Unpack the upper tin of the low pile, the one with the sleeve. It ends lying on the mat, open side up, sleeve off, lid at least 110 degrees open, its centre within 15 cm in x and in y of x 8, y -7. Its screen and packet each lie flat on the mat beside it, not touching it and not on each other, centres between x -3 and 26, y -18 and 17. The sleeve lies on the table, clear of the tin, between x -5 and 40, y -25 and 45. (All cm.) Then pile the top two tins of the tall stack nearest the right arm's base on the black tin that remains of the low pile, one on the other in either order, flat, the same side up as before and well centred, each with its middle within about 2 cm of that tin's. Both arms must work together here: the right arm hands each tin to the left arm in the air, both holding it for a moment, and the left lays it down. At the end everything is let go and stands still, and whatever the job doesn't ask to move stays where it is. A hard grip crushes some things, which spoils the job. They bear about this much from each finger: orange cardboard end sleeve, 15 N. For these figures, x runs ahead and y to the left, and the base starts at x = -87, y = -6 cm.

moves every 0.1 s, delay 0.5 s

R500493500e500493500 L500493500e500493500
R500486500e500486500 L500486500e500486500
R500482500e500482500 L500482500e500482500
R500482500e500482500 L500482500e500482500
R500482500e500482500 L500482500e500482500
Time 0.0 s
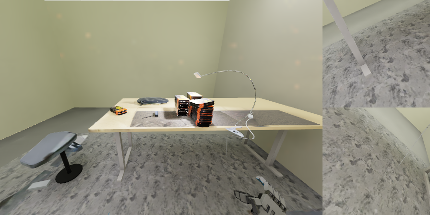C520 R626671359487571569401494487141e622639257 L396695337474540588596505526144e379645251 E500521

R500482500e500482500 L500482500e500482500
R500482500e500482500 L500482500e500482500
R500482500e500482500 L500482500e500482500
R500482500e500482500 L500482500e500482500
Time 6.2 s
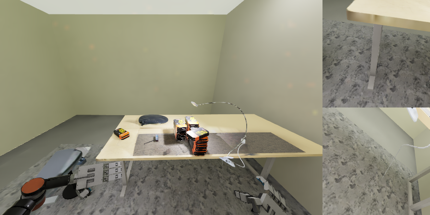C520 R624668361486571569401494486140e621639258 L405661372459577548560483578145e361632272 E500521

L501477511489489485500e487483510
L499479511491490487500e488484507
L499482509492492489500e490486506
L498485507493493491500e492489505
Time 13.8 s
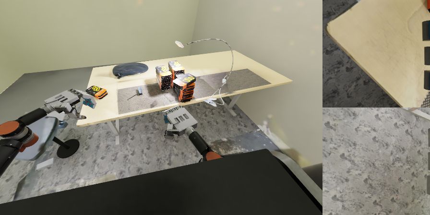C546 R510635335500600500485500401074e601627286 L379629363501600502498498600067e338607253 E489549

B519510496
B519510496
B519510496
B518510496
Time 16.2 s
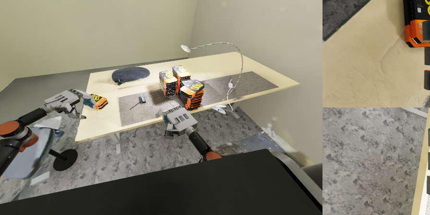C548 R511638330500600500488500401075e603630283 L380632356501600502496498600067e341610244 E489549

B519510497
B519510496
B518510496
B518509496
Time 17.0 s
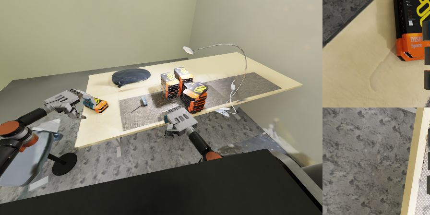C547 R510637334500600500486500401075e602629287 L379631362501600502497498600067e339609251 E489549

B519510496
B519510496
B519510496
B519510496
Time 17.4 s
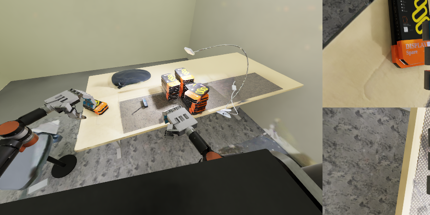C547 R515637332500600500486500401075e606629283 L384630360501600502498498600067e343608249 E489549

B518510497
B518510497
B518510496
B519510496
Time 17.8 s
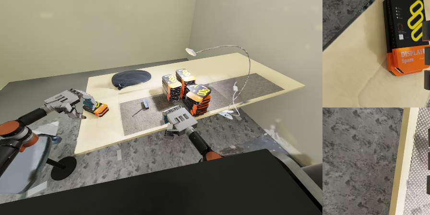C547 R511637333500600500486500401075e602629285 L380631362501600502498498600067e339608251 E489549

B519510496
B519510496
B519510496
B519510497
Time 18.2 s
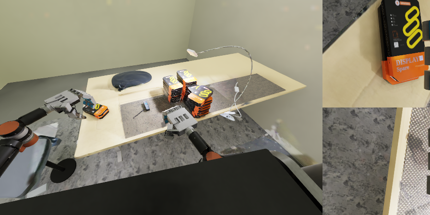C548 R514641332500600500486500401075e605633284 L383634360501600502498498600067e342612250 E489549

B519510497
B519510497
B518510496
B518510496
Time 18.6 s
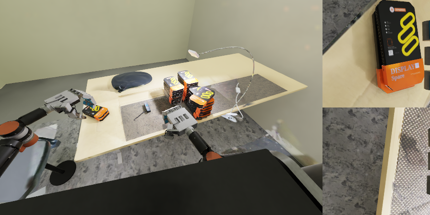C548 R506637333500600500485500401075e597629284 L375631362501600502499498600067e334609251 E489549

B518510496
B518509496
B519509496
B519510496
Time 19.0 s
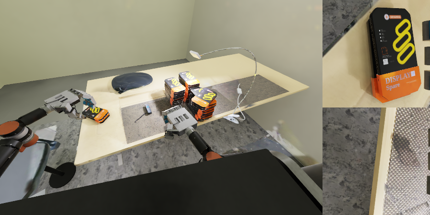C548 R509639333500600500486500401075e600631284 L378633361501600502498498600067e338611250 E489549

B519510496
B519510497
B519510497
B519510497
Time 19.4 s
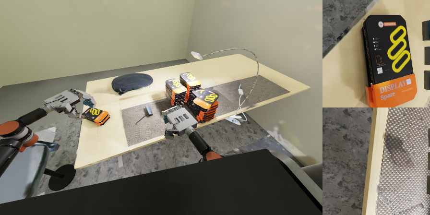C547 R512637334500600500486500401075e603629287 L380630361501600502497498600067e341608250 E489549

B519510496
B518510496
B518510496
B518510496
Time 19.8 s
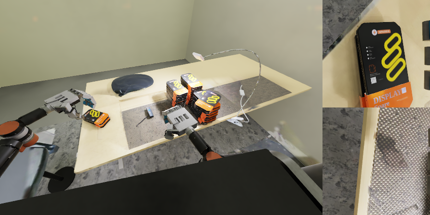C548 R512637331500600500486500401075e604629283 L381631359501600502497498600067e341609248 E489549

B519510496
B514508497
B510505498
B506503499
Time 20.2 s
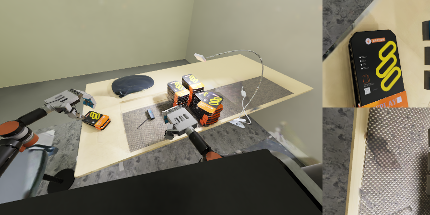C547 R510637334500600500485500401075e601629285 L379630363501600502499498600067e338608252 E489549

hold
hold
hold
hold
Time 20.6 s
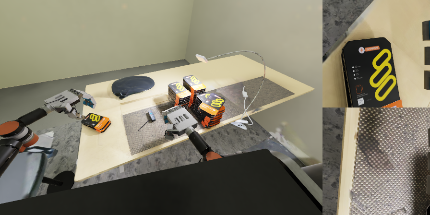C548 R512639333500600500486500401075e604632284 L381633360501600502497498600067e341611249 E489549

L496505500500500500509
L493511500500500500509
L487520500500501500524
L482526499501501499521
L483527499501500499529
L485527499500500499521
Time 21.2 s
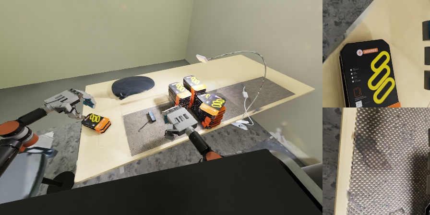C548 R511637335500600500485500401075e602630286 L380632365501600502499498600071e340610254 E489549

L490524500500500499510
Re498502494 L495522500
Re498502494 L499518500
L500515500
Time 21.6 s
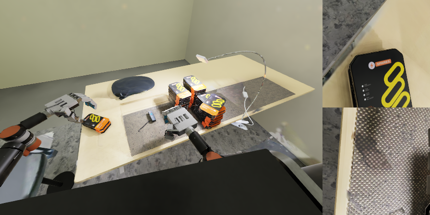C547 R511637335500600500485500401075e602630285 L373642365500600504500496600103e343613254 E489549

L500508500500500500493
L501502500500500500493
L500501500500500500487
L500501500500500500487
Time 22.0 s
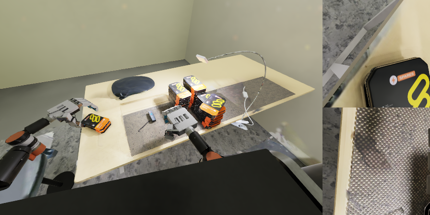C547 R511637335500600501485501401075e602630285 L370652365501600504500496600112e347615256 E489549

L500500500500500500487
L500499500500500500487
L500500500500500500487
L500500500500500500494
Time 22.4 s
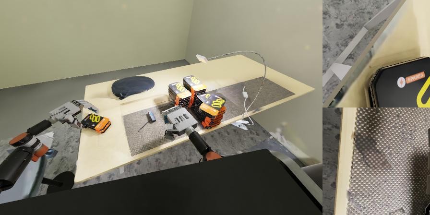C547 R511637335500600500485500401075e602630284 L370654365501600504500496600100e348616256 E489549

hold
hold
L500493500
L501486500
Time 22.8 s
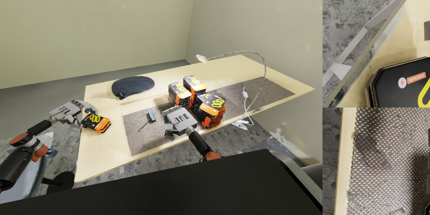C547 R511637335500600500485500401075e602630284 L370654365501600504500496600079e348616256 E489549

L519487494500498500500
L536490488500495500500
L548496483500494500500
L554499482500494500500
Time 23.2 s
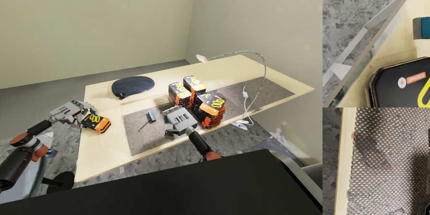C547 R511637335500600500485500401075e602630284 L370653365501600504500496600076e348617255 E489549

Re498501495 L556499482500494500500
Re498502494 L556498482500494500500
L556499482500494500500
L556498483500494501500
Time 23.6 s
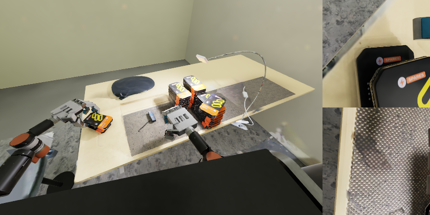C547 R511637335500600500485500401075e602630284 L383648361501600504493496600076e347620248 E489549

L556500486500495502500
L558501489500495501500
L561502487500494499500
L561503484500494498500
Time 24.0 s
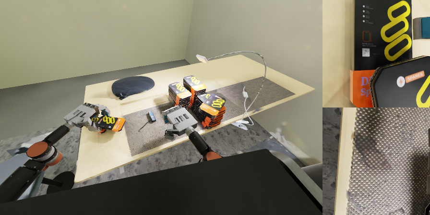C548 R511637335500600500485500401075e601631283 L407648353502600503482497598076e348621244 E489549

R498501499500500498500 L559504479500494498500
R496503499501499495500 L556505474500494499500
R490506498503498491516 L555506476499494499500
R487509496504497487516 L556506479499494499500
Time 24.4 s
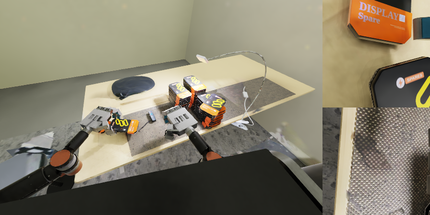C547 R511637335500600500485500401075e601631283 L430648347499600504473496596076e355620251 E489549

R485509495503496485520 L550506483500495499500
R485509496503496485514 L543508486500495500500
R489505497503497490511 L524510492
R493503498502498495507e491492510 L508511497
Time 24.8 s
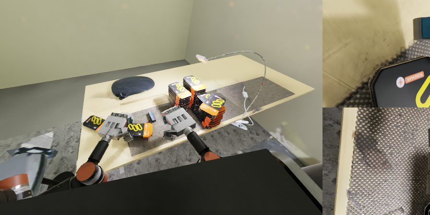C547 R509639335509600502486504401082e597630283 L453651337499600504463496593076e379628248 E489549

R497501499e496494510 L500506500
hold
hold
hold
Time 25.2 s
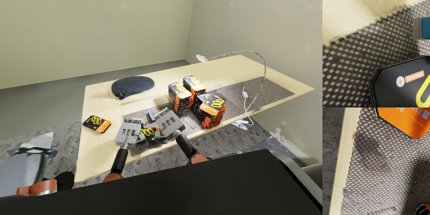C547 R504643333528596508493510401103e589627286 L470654331499600504457496590076e397630244 E489549

hold
R499505501
R499511501
R499520502
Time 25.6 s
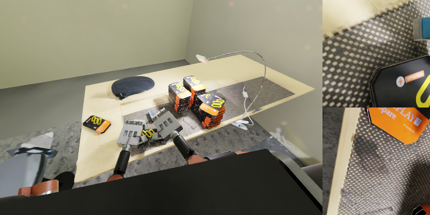C547 R503643333530595508494511401106e588626288 L470656331499600504457496590076e398630244 E489549

R498526503
R500521502e503498505
R501514500e502497506
R501506501500500499495
R500502501500500499495
R500500500500500500491
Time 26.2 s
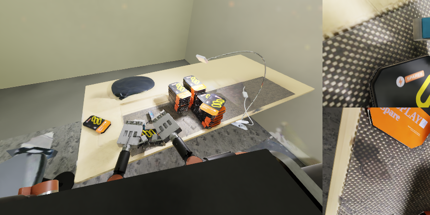C547 R502651334529595508494511401106e589626288 L470656331499600504457496590076e398630244 E489549

R500500499500500500491
R500501500500500500491
R500501500500500500491
R500500500500500500491e500497505
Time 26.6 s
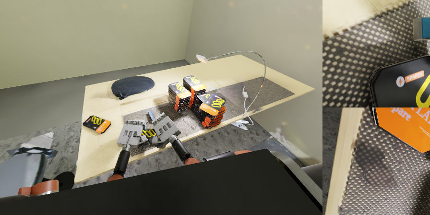C547 R503655334531595508494510401099e590626289 L470656331499600504457496590076e398630244 E489549

Re500497505
hold
R500500500500500500506
R505500500500500500505
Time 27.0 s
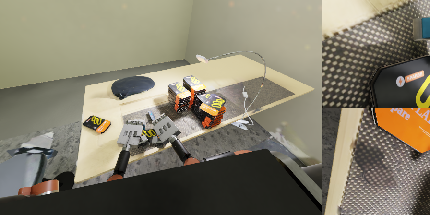C547 R502655334530595508494511401081e590626289 L470656331499600504457496590076e398630244 E489549

R511500501500500500505
R518500502
R522500503
R524501503
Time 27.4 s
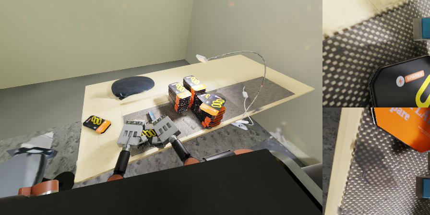C547 R502655334530595508494511401074e591626290 L470656331499600504457496590076e398630244 E489549

R524501503
R523500504
R522500504
R517501504
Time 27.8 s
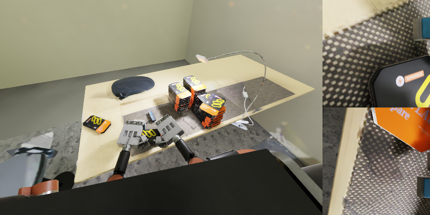C547 R509655335530595508494511401074e597627290 L470656331499600504457496590076e398630244 E489549

R513501505
R507500503500500500522
R502499501500500500522
R500498500500500500526
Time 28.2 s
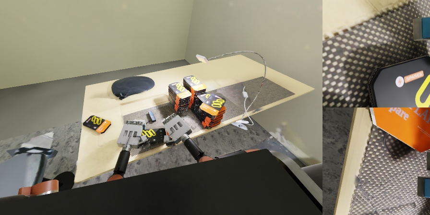C547 R519655336530595508494511401074e605628290 L470656331499600504457496590076e398630244 E489549

R500498500500500500519
R500499500500500500509
hold
hold
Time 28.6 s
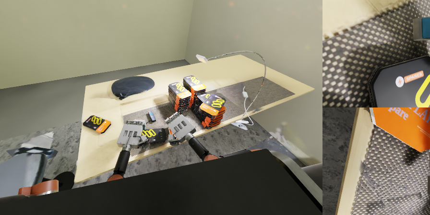C547 R522655337530595508494511401089e610627291 L470656331499600504457496590076e398630244 E489549

hold
R500493500 L500499499502500500500
R500486500 L500499499505500500500
R490484505495499501493 L500499498507500501500
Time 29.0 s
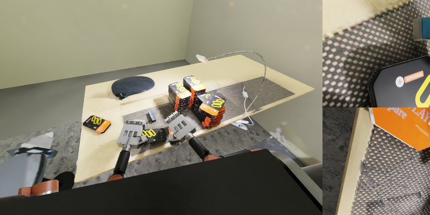C547 R522655337531595508494511401106e609627291 L470656331499600504457496590076e398630244 E489549

R480484509490497501493 L500498497509500501500
R469487515485496501487 L501497497509501501500
R462492519482495501487e469479525 L500497498509501502500
R460493520482494501487e469474527 L500498498508500501500
R460494520481495501487 L500498498507500501500
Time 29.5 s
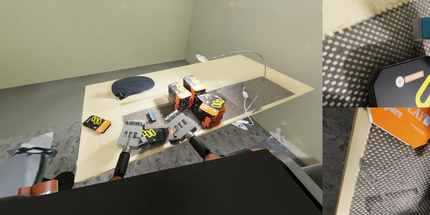C547 R521651337531595505494507400103e606626294 L470656331499599510457490590076e397630244 E489549

R468499515484496501487 L501499499504500501500
R474504510488497501487
R487509502494498500487
R497511496499500500488e503498502
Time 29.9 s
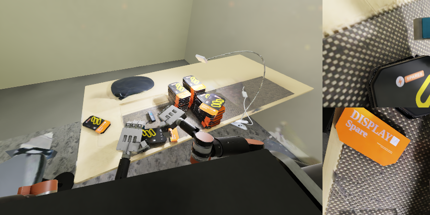C547 R506648345530594483503481402075e596618303 L470655330498597523457479588076e396631244 E489549

R501508496e505499502
R502502501
hold
hold
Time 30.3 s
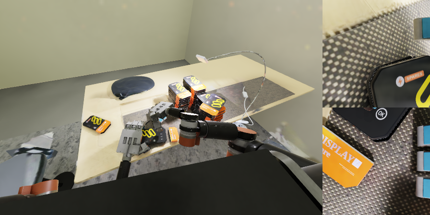C547 R495650349530590468508464407046e588610309 L470655329497597526457476587076e396631244 E489549

R501500494
R501501488
R501501486
R502500486
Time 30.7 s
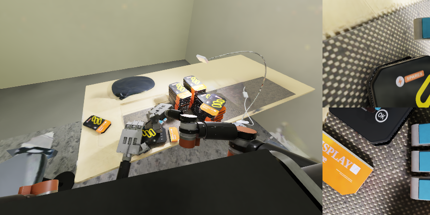C547 R496652348530590467507464407039e588610309 L470654329497596526457475587076e396631244 E489549

R501500492e504498504 L500499500500500500529
Re504495506 L500499500500500500529
R501499502 L500499500500500500534
L500498500500500500526
L492497499500500500512
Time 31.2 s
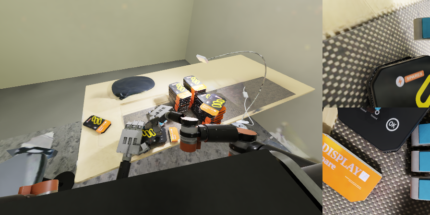C547 R496652343530590467507464407039e589611309 L470654329497596526458475587076e396631244 E489549

L485496498
R500494498500499500500 L472493496
R500488496 L462491495500501500500
R501479491500497501500 L468491500497509504493
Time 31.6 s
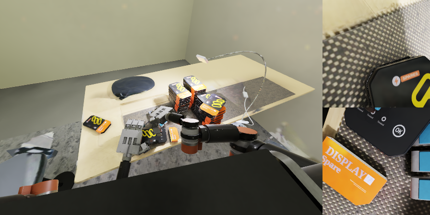C547 R496652342530590467507464407039e589610309 L470654329498596526458475587116e394631244 E489549

R502472485501496501500e503491509 L477491505494517508493
R504474480501495501500 L485490517494518509490
R505477477501494501500 L490491528494518509494e468477529
R505481473501494501500 L486490526494518508490
